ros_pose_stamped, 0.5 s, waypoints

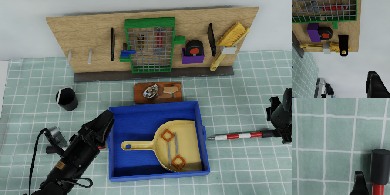R 293 -395 64, 4 -10 -99, -100 -7 -3, 45. L 232 103 311, 85 -52 -9, 6 -9 99, 25. Camera 12 -9 858, 45 3 -89, 0 -100 -4
right_pose: {position: {x: 0.2926, y: -0.3952, z: 0.0638}, orientation: {x: 0.728, y: -0.683, z: 0.050, w: 0.025}}
right_gripper: {position: 0.0451}
left_pose: {position: {x: 0.2317, y: 0.1027, z: 0.3106}, orientation: {x: 0.653, y: 0.347, z: 0.342, w: 0.580}}
left_gripper: {position: 0.0252}

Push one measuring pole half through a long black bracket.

right_pose: {position: {x: 0.2882, y: -0.3955, z: 0.0595}, orientation: {x: 0.728, y: -0.683, z: 0.042, w: 0.033}}
right_gripper: {position: 0.0463}
left_pose: {position: {x: 0.2316, y: 0.1025, z: 0.3107}, orientation: {x: 0.653, y: 0.348, z: 0.341, w: 0.580}}
left_gripper: {position: 0.0263}
